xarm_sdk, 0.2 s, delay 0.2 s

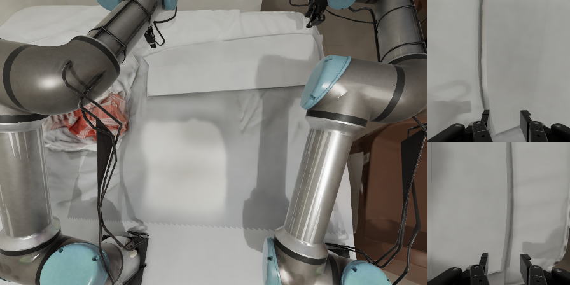R 934 -335 129, 26 3 -96, 96 12 26, 44. L 809 304 114, 0 -2 -100, -96 -27 1, 43. Camera 81 1 757, 41 4 -91, 6 -100 -2
right.set_servo_cartesian([934.1, -334.8, 128.8, 164.8, -0.1, 96.9])
right.set_gripper_position(427)
left.set_servo_cartesian([808.5, 304.5, 113.6, 179.6, -0.9, -74.5])
left.set_gripper_position(420)

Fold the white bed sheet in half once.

right.set_servo_cartesian([852.8, -334.1, 215.5, 164.9, -0.3, 97.1])
right.set_gripper_position(421)
left.set_servo_cartesian([729.0, 303.4, 202.7, 179.8, -1.1, -74.5])
left.set_gripper_position(422)
